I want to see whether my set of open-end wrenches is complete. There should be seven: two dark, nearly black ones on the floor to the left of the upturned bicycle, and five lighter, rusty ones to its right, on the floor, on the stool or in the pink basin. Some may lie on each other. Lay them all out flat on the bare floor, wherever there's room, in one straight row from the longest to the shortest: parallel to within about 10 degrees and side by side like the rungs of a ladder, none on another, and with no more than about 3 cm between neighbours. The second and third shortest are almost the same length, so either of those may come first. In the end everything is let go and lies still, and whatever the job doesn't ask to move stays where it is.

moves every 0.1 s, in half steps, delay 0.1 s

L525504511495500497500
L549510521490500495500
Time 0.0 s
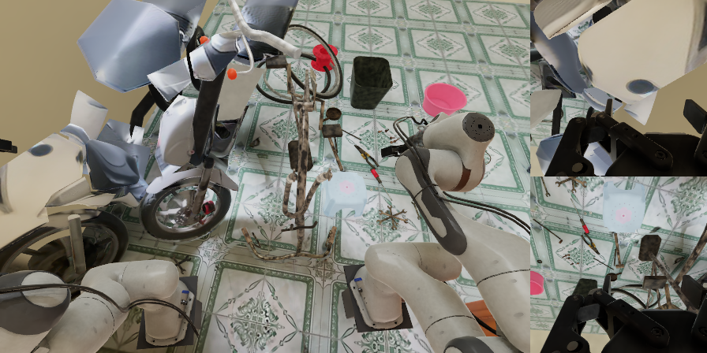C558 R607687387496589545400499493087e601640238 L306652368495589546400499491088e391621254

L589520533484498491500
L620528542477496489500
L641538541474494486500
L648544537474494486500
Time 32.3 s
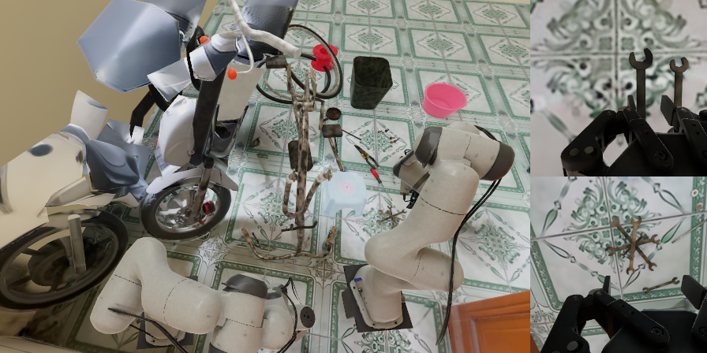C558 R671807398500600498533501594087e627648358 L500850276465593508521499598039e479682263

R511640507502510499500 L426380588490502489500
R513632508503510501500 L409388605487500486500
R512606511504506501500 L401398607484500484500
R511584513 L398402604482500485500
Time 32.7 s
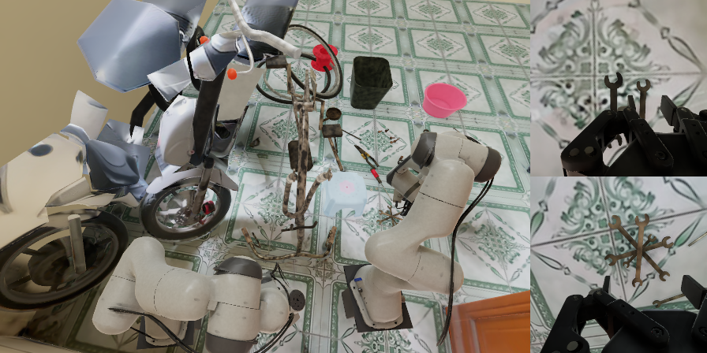C558 R672826397500600498538502593087e633661364 L492838292472596506521501598039e477668274

R509552514 L402400598484500484500
R505526515 L409396594484500484500
R505508515 L414390590486500484500
R503500514 L416388590489500485500
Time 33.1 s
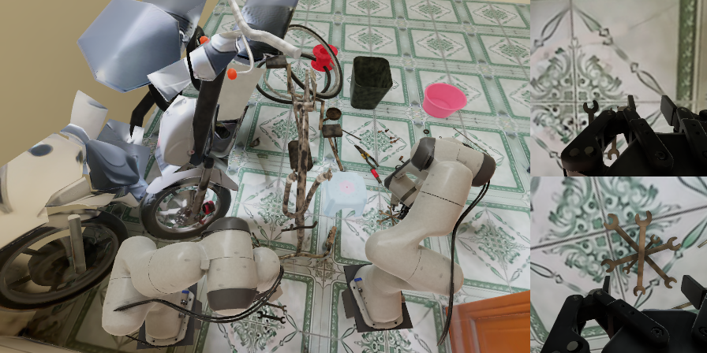C558 R672833398500600498539502592087e636668366 L479827308478598499520505598039e472656294

R501498510 L416386590490502484500
R500498506 L416388590492504484500
L416392590494504483500
L415396592496504482500
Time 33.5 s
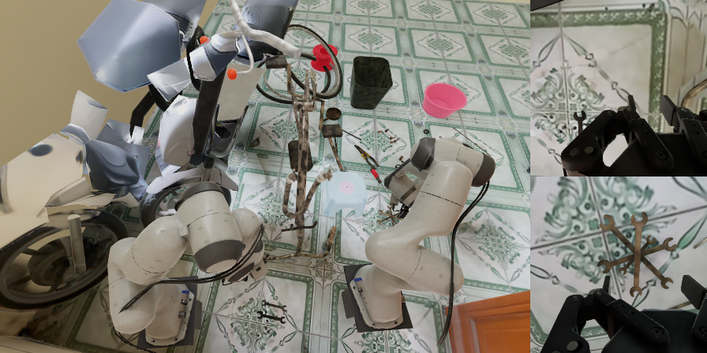C558 R672833399500600500539500592087e636668366 L467815324485599495519507598039e460645311

L413398591501504483500
L413398591502504482500
L413400580505504484500
L415400573507504483500
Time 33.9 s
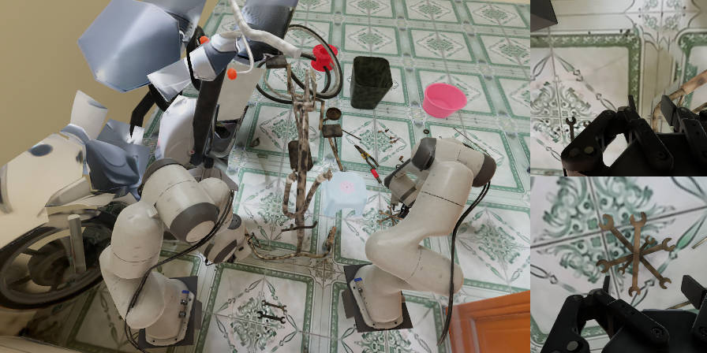C558 R673833399500600500538500593087e636668366 L455804339493600496519506598039e442634321

L428412556508506487500
L440424541509506489500
L464446519506506492500
L484462501503504495500
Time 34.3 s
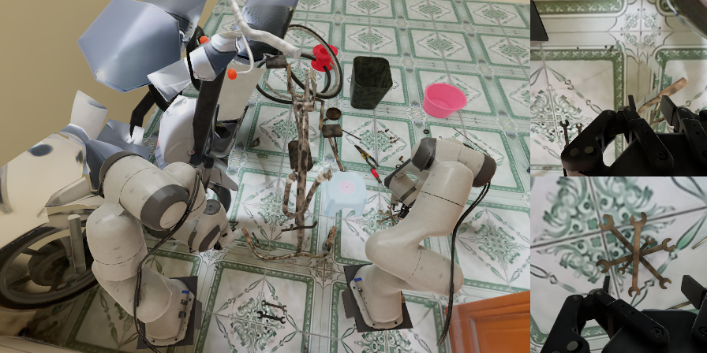C558 R673833399500600500538500593087e636668365 L446795348498600499519502598039e429627322

L494476494
L497484492
L496486493
L494488496
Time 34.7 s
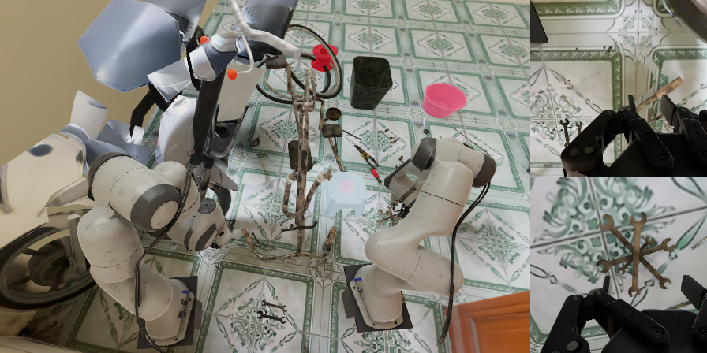C558 R673833399500600500538500593087e636668365 L445793348500600499520501598039e425625320

L495488497
L495490497
L497494499
L497496499
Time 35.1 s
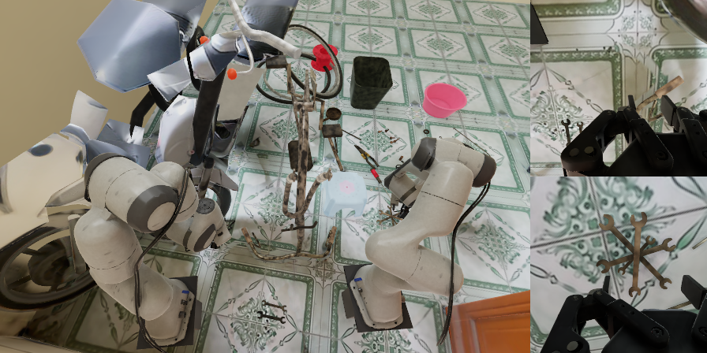C558 R673833399500600500538500593087e636668365 L444791348500600500521500598039e424624319

L499500498
hold
hold
hold
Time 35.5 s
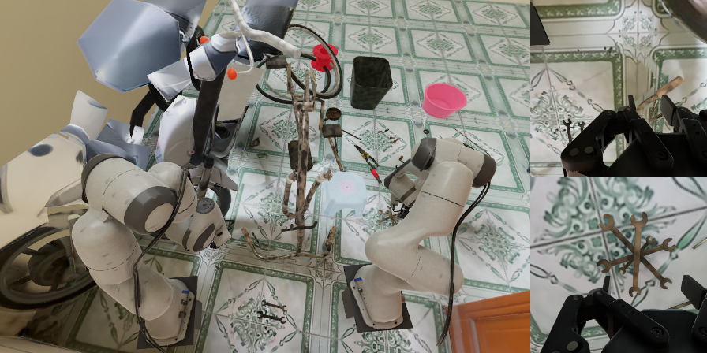C558 R673833399500600500538500593087e636668366 L444791347500600500521500598039e424623318

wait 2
R498516501500502500460
R498534501500502500460
R496552501500500500463
R497568505500500500473
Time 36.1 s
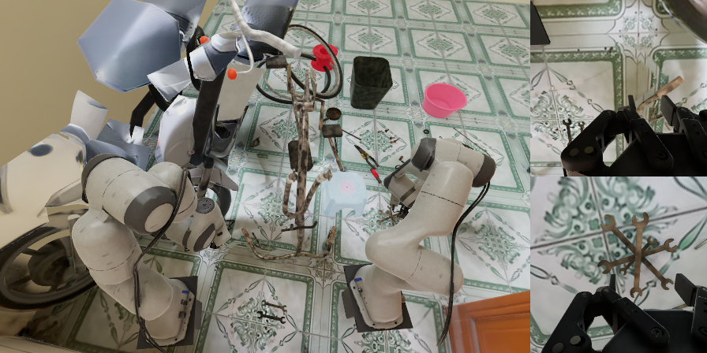C558 R672834398500600500538500592069e637670366 L444791347500600500521500598039e424623318

R501578510500502500483
R505582515502502499493
R508576516
R508568518
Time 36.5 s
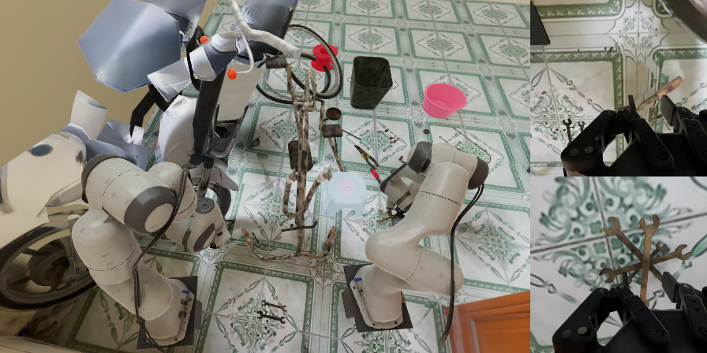C558 R670844397500600499537501593047e637678368 L444791347500600500521500598039e424623318

R510556518
R510546518
R512538517
R510532516
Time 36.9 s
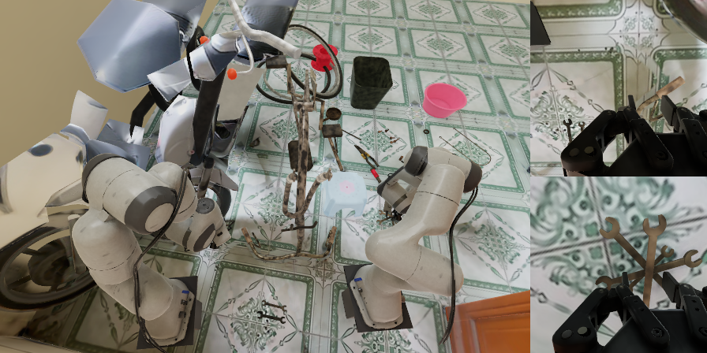C558 R670850398501600499537501593047e638684369 L444791347500600499521501598039e424623318

R509528514
R509528514
R508526512
R506526513
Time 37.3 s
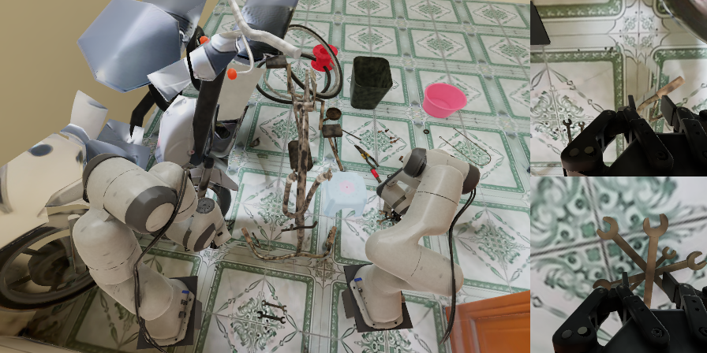C558 R671853398501600499537501593047e638687369 L444791347500600499521501598039e424624318

R506522513
R506518513
R508510512503502501460
R506506513503502501460
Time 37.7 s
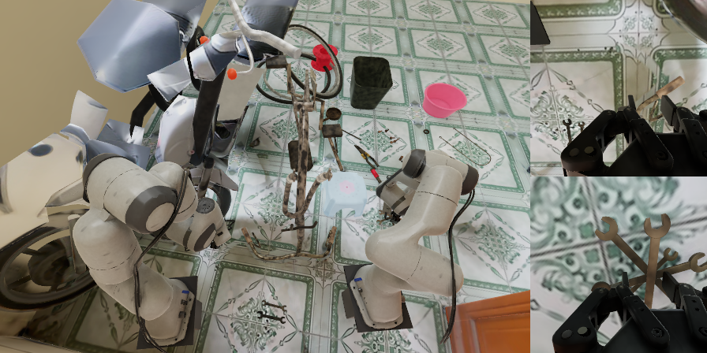C558 R671854398501600499537501593045e638688369 L444791347500600499521501598039e424624318

R506504511501502502460
R502504506501502504465
R501484502499502504473
R501464502499502504473
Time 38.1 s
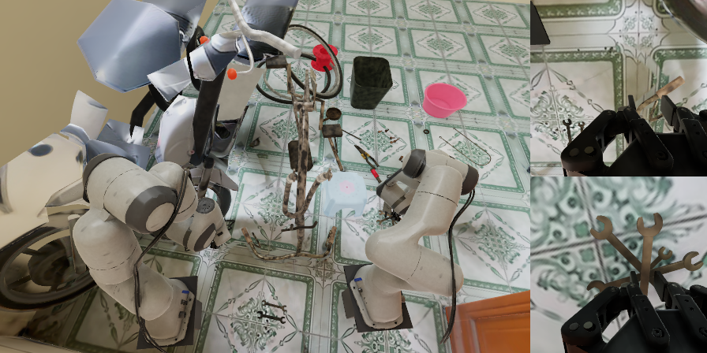C558 R671853399501600500537500593027e638687369 L444791347500600499521501598039e424624318

R501438502499502504473
R500414500
R497410497
R496416493
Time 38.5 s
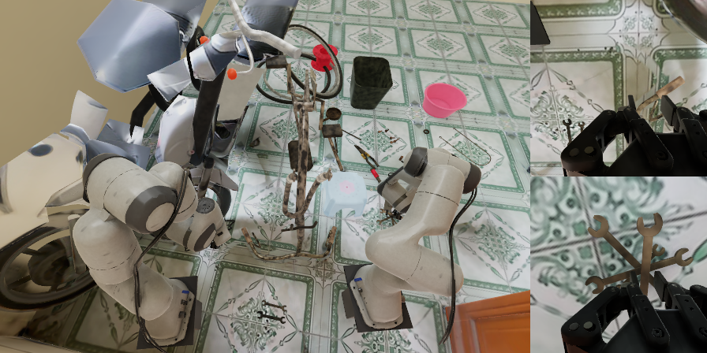C558 R672847401502600501538498592027e638683368 L444791347500600499521501598039e424624318

R492438488496500506490
R491458486496500506490
R493474485
R494482487
